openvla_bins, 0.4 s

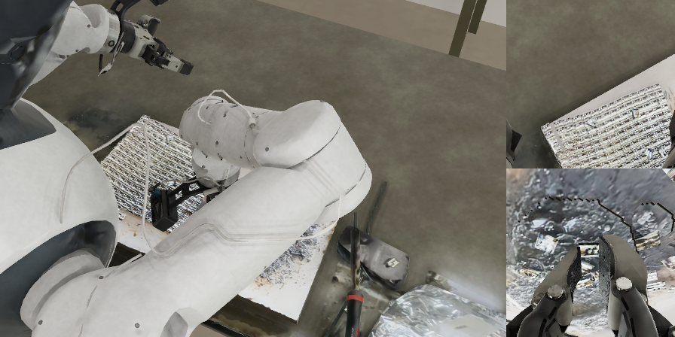R -54 108 1161, 2 68 73, -19 -72 67, 13. L -148 -221 1182, 66 6 75, 57 61 -55, 120. Camera 991, 0 -66 -75

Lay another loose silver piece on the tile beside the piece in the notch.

109 108 109 130 141 144 0 128 128 128 128 128 128 255
